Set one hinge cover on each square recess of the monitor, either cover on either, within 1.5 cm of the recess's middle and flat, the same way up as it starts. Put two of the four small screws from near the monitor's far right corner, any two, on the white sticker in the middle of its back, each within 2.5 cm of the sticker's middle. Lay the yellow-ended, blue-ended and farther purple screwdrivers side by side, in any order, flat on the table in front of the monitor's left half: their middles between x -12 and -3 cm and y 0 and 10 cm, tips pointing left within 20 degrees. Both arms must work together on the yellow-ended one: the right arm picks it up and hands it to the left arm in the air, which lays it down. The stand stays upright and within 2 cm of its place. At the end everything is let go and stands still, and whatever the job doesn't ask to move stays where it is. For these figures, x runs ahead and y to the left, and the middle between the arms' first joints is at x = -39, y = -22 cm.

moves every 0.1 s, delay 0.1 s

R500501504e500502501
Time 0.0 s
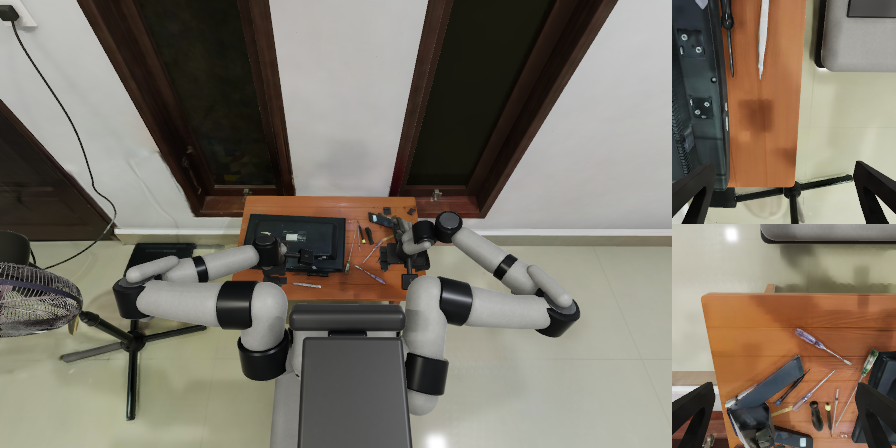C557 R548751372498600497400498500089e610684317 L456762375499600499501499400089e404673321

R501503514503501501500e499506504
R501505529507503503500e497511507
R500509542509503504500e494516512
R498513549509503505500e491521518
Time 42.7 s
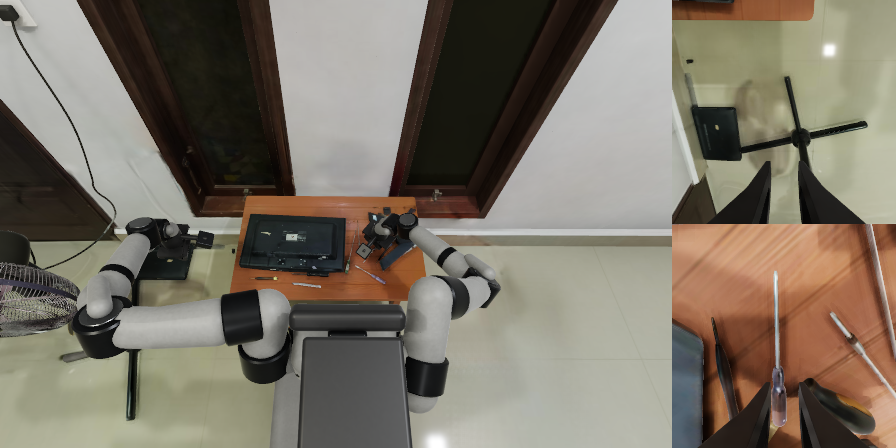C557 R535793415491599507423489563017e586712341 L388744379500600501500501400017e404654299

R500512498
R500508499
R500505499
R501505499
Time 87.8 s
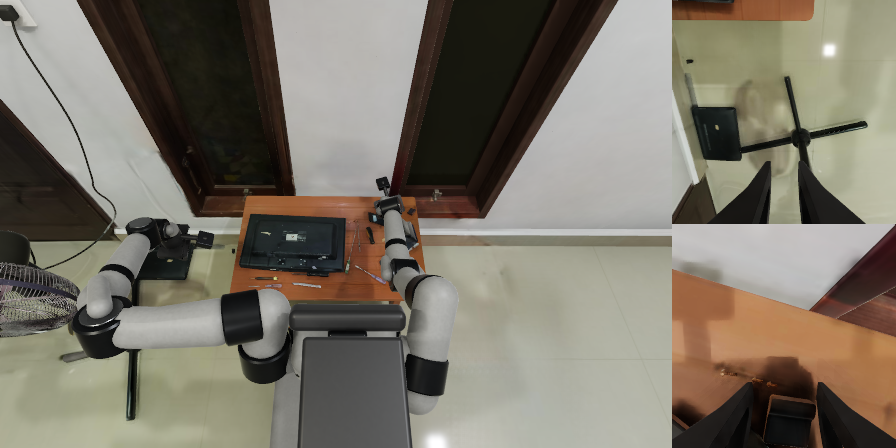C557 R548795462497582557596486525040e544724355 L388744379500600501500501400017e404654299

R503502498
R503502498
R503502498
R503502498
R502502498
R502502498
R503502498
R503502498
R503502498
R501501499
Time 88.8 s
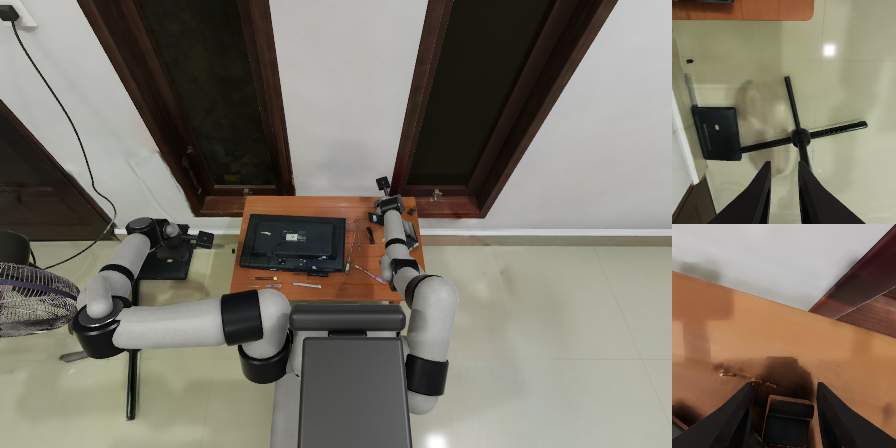C557 R549795462498582557596486525040e544724355 L388744379500600501500501400017e404654299

R501501499
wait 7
R500501498
R500501496
R500500498500500501495
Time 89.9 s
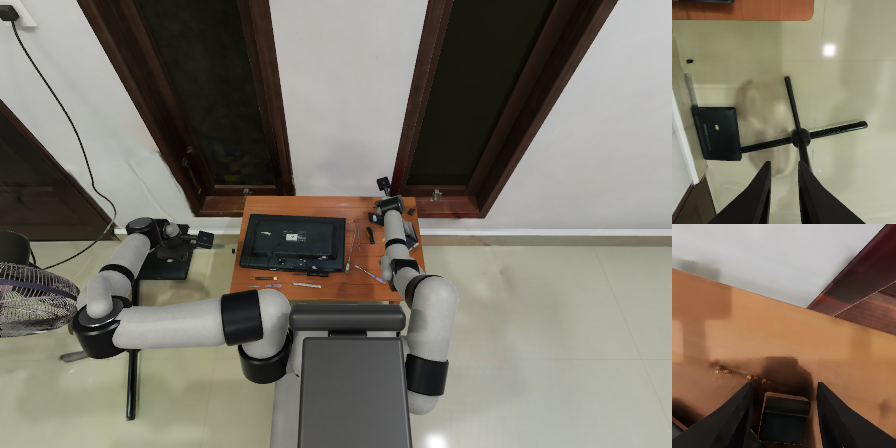C557 R550795461499582557596485524040e544724355 L388744379500600501500501400017e404654299

R499502499500500501495
R498501500500499501490
R497500500500499501490
R497500500500499501490
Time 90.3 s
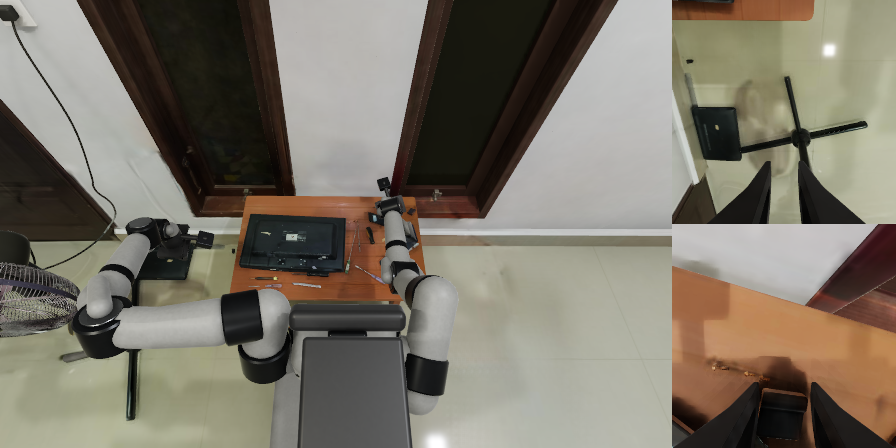C557 R550795461499582557596485524029e545725354 L388744379500600501500501400017e404654299

R498500500500499501490
R498501500500500501495
R498501500500500501495
R497500501500499501495
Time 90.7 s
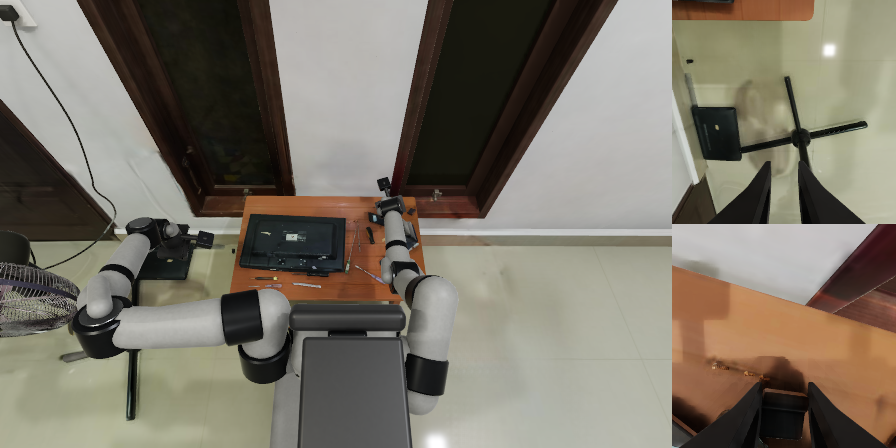C557 R550795461499582557596485524028e545725354 L388744379500600501500501400017e404654299

R498501500500499501505
R498501499
R497499501
R498501500
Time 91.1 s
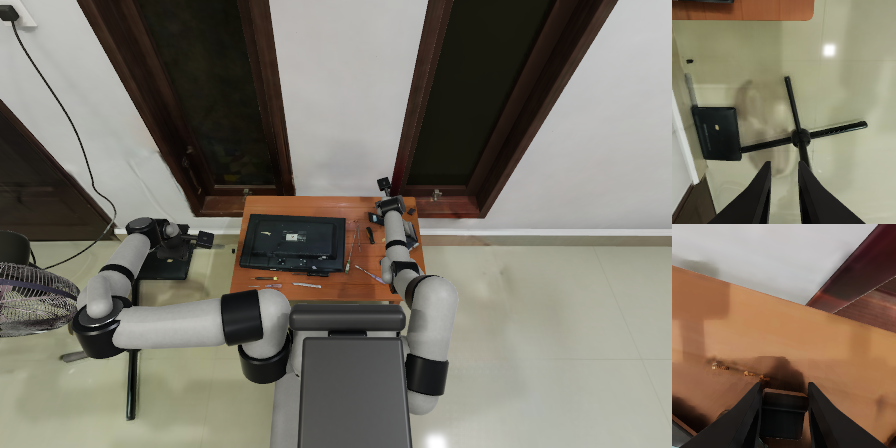C557 R550795461499582557596485524028e545725354 L388744379500600501500501400017e404654299

R498500500
R497500500
R498501500
R498501500
R497500500
R497500500
R498501500
R498501500
R498500500
R497500500
R498501500
R498501500
R497500500
R497500500
R498501500
R498501500
R497499501
R497500500
R497500500
R498500500
R496489502
R493478504
R486467504501492500500
R481462502502484499500
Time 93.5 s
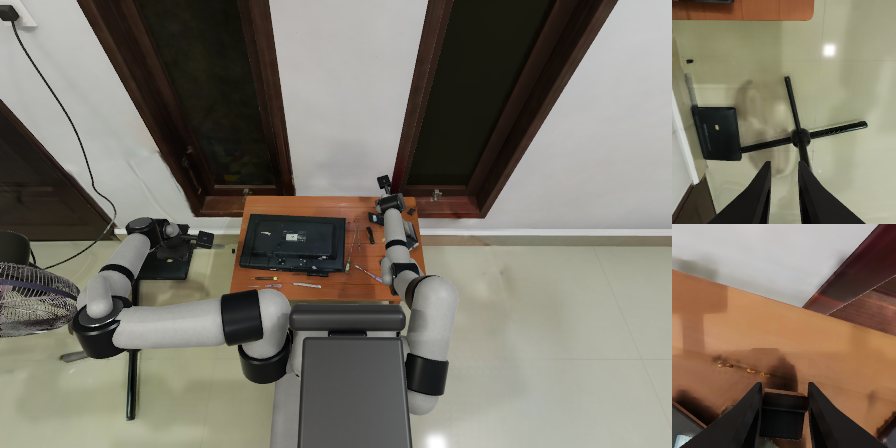C557 R547788462497583556595484528028e547727352 L388744379500600501500501400017e404654299

R480465494502481498500
R482475486500482497500
R488490488499489499500
R497498495499497501500
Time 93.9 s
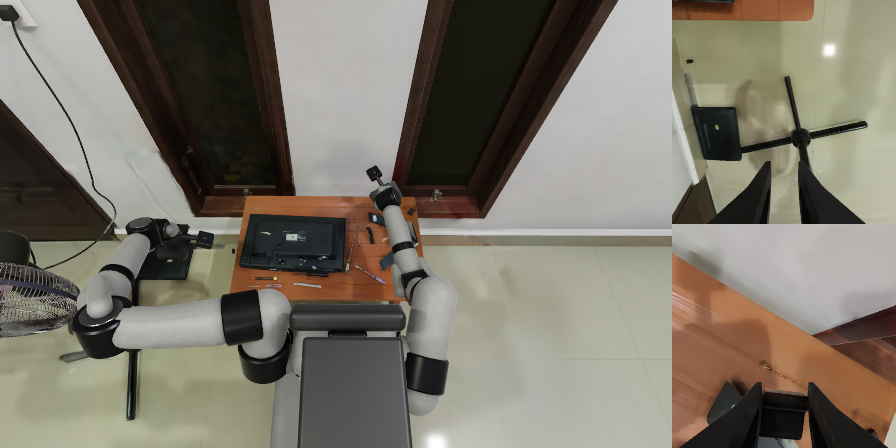C557 R540776460488581557585479548028e554730349 L388744379500600501500501400017e404654299

R499502498
R496501499
R496501499
R496500499
R496500499
R496500499
R496500499
R496501499
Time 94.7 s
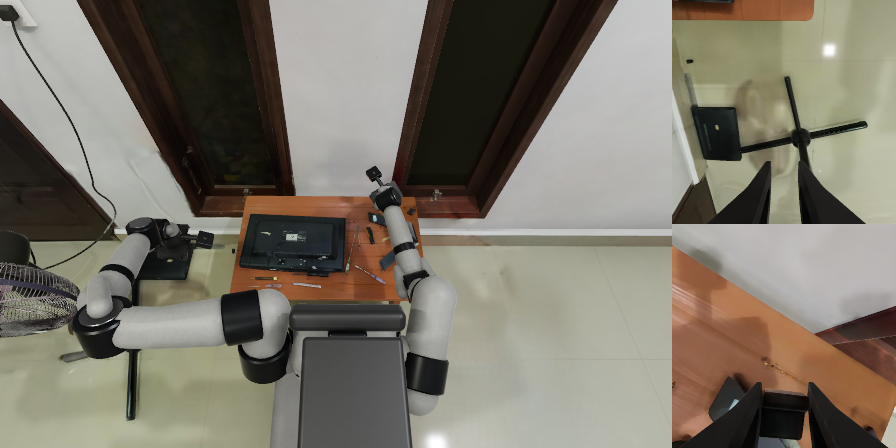C557 R540776459487582556585480548028e555730349 L388744379500600501500501400017e404654299

R497500499
hold
hold
R498500500
R498500500
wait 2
R493499500501498500500e500501499
R479498498501494499500e499501499
R457496495502487498500e497502498
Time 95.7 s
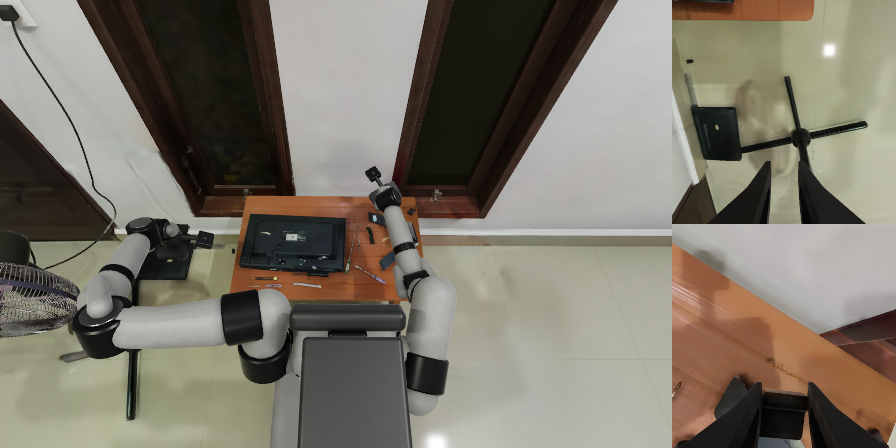C557 R538776458486582556584480551028e555730349 L388744379500600501500501400017e404654299

R437496490503481497500e496502498
R423494484505476497500e495502497
R414496473504473497500e495503496
R409498461504471497500e495503496
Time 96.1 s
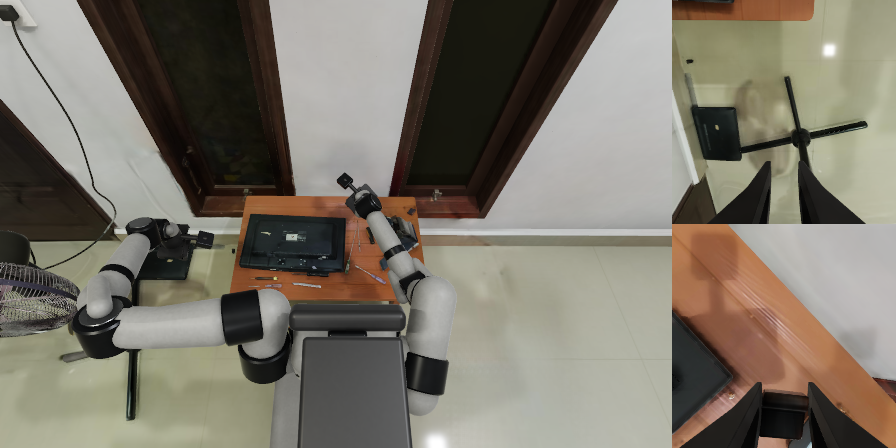C557 R507775451471581551563476574028e553731347 L388744379500600501500501400017e404654299

R407502449503470498500e495503495
R410503438503469498500e495504494
R419505430502470499500e496504494
R430505427501472499500e497503494
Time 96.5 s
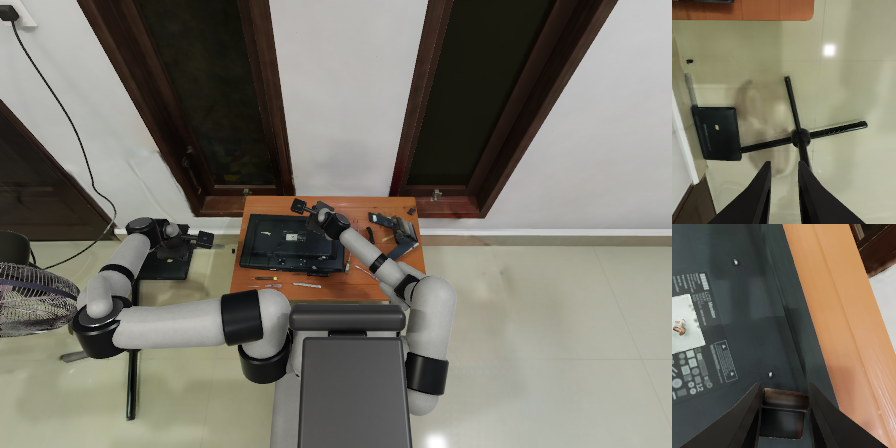C557 R469777425453580536524472593028e551732346 L388744379500600501500501400017e404654299

R444505430500475499500e497503495
R457504438501479500500e498503495
R470502453501484500500e499502496
R484502472501490500500e500501498
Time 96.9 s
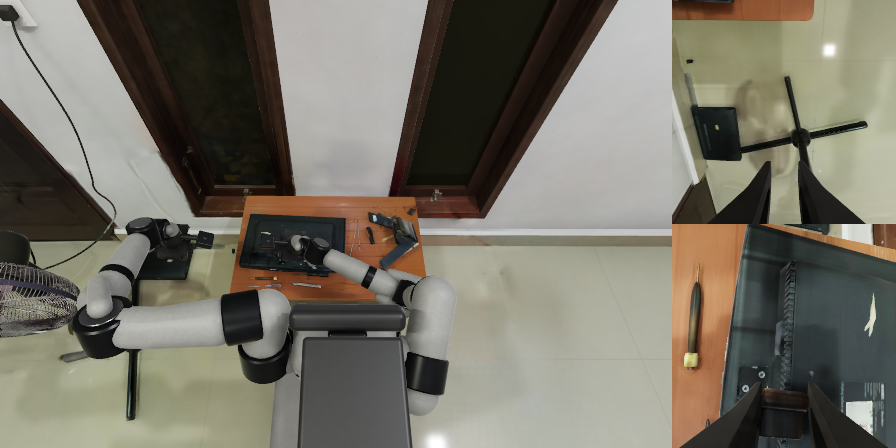C557 R449779398445581519495473596028e550733344 L388744379500600501500501400017e404654299

R494500490501496500500e500500499
R498498500
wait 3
R500500503
R500500506
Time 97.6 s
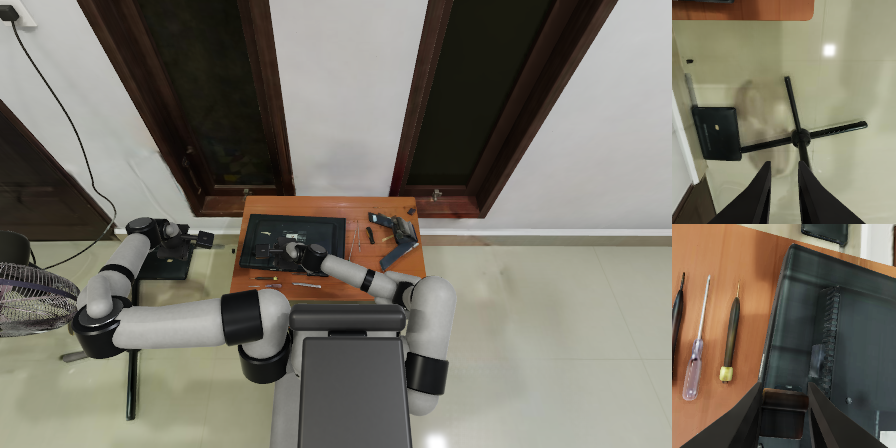C557 R448779396444581518492473596028e550733343 L388744379500600501500501400017e404654299

R500505506
R501513505
R500513503
R499512503
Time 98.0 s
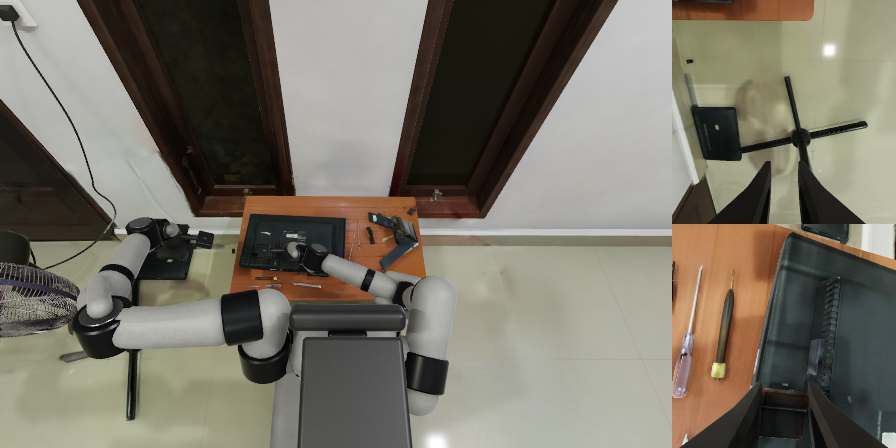C557 R449783397445582517490474596028e549733343 L388744379500600501500501400017e404654299

R500513505
R500511505
R500508503
R499504504
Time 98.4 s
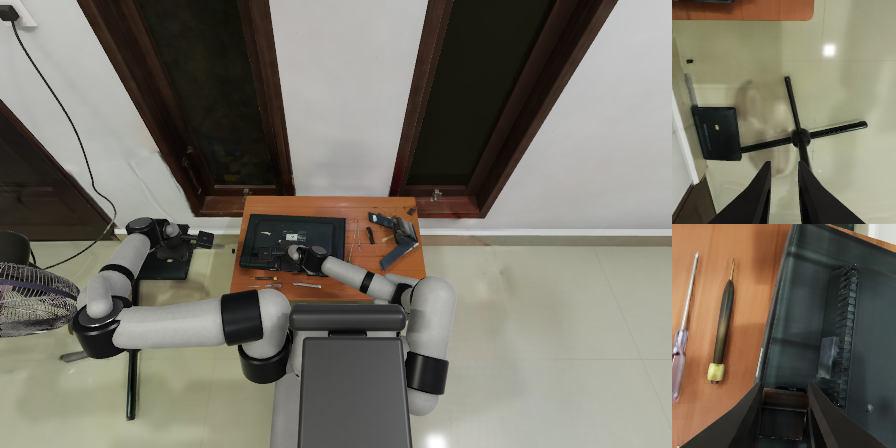C557 R449788397445582516490474596028e548734342 L388744379500600501500501400017e404654299

R499503504
R500503503
R500502503501501500514
R500502503501501500513
